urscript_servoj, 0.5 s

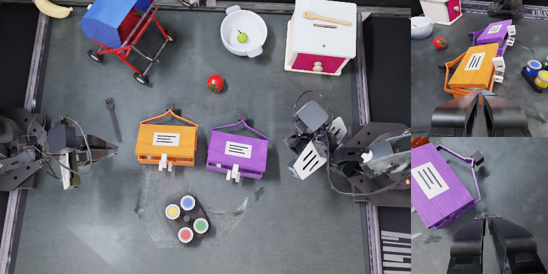R joints 20 -27 64 -54 42 103, 31 -210 97, 39 52 -76, 74 -67 -7, 0. L joints -30 -24 77 -68 -43 39, -10 181 113, 23 -87 -43, -97 -26 0, 0. Camera -196 -25 939, 26 0 -97, 4 -100 1
servoj([0.3558, -0.4719, 1.1188, -0.9413, 0.7405, 1.7963]) # right
rq_move(255) # right
servoj([-0.5289, -0.4127, 1.3407, -1.1906, -0.7564, 0.6868]) # left
rq_move(255) # left

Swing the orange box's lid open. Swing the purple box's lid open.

servoj([0.6950, -0.3216, 1.0982, -1.0484, 0.7246, 1.9118]) # right
servoj([-0.5837, -0.1839, 1.3377, -1.0908, -0.8377, 0.4419]) # left
